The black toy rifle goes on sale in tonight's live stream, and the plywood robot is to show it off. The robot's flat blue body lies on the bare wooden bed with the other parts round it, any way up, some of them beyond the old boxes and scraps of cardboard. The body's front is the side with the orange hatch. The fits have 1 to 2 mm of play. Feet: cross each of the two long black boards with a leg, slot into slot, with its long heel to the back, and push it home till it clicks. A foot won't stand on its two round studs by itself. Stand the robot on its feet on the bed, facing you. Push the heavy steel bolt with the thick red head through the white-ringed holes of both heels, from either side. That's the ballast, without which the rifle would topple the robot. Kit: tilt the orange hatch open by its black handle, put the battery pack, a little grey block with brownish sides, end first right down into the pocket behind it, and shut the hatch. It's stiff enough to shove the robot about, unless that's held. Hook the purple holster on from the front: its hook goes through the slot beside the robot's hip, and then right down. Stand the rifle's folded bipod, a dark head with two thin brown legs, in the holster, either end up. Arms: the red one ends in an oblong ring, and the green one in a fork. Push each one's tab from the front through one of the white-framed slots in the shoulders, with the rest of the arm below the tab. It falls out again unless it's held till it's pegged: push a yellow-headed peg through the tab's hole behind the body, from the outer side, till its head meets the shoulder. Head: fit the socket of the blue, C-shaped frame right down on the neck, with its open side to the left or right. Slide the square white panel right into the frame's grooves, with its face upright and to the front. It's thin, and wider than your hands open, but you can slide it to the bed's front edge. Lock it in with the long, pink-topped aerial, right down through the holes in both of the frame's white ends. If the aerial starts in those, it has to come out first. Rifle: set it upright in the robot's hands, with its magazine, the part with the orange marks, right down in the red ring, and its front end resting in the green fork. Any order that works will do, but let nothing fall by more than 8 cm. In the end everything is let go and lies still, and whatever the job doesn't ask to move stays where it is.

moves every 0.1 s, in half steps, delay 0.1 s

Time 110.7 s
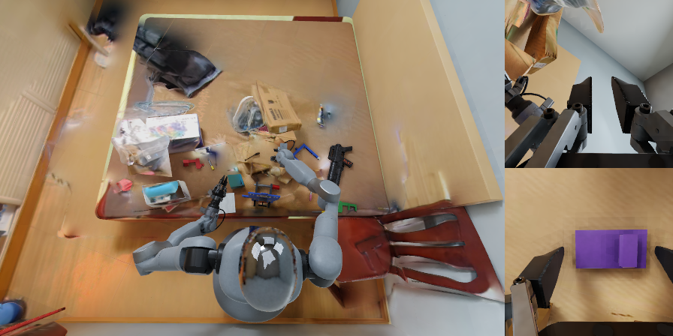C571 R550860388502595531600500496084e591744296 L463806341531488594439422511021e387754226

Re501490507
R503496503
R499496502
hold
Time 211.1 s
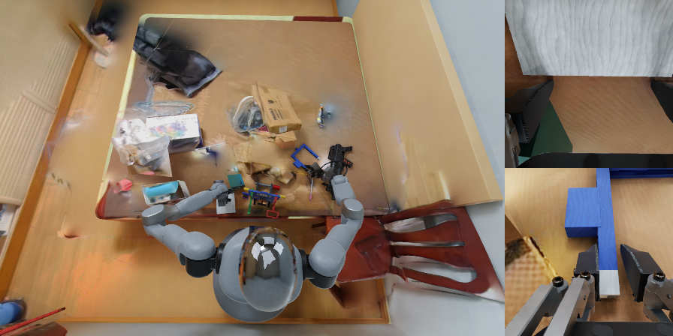C571 R595861376446563556572501569019e617748275 L455863327496598518401499487090e391750266

R502504495498500499486 L494502473498482499500
R501504494498500499486 L491502476498480499500
R502504495498500499486 L491502476498480499500
R502504496 L491502476498480499500
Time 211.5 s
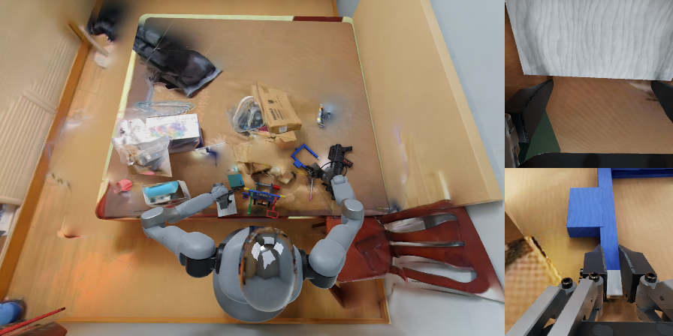C571 R595861376446563556572501569015e617747275 L454863323494598518403499474090e390750264

R502504496 L491502476500480500500
R502504496 L491502476499480502500
R502504496 L494502475497482501500
R502504495 L495502476498482499500
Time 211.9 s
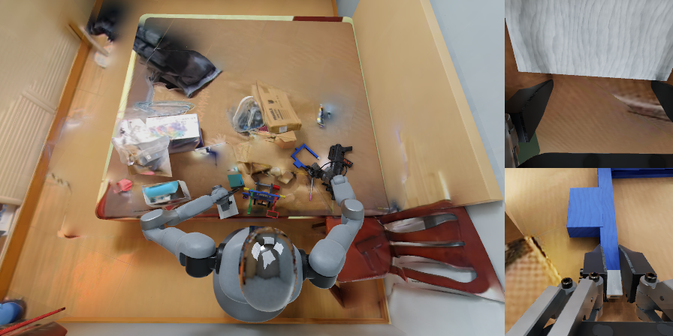C571 R595861376446563556572501569015e617747275 L452863320491598517408499460091e390751261

R502504495 L496502474498480499500
R502504496 L494502473498480499500e499510478
R502504496 L496502474498480499500e501510478
R502504496 L498502475500480500500
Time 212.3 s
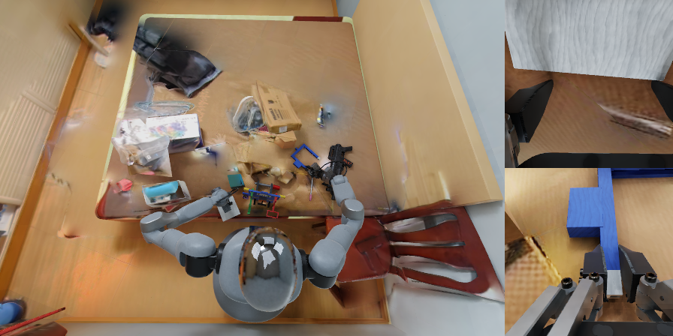C571 R595861376446563556572501569015e617747275 L451864316490598515415499447091e390753258

R502504496 L501502474498480499500
R502504496 L503502473498480499500
R502504496 L502500475498480499500
R502504496 L503502473498480499500
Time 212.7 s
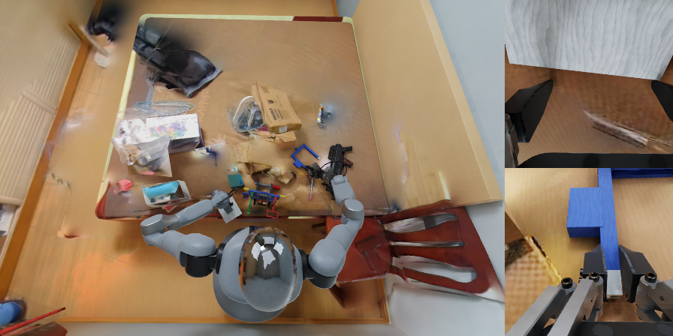C571 R595861376446563556572501569015e617747275 L451864312487598514424499435091e390754256

R502504496 L502502475500480500500
R502504496 L505502474498480499500
R502504496 L505500474498482499500
R502504496 L506500476498482499500
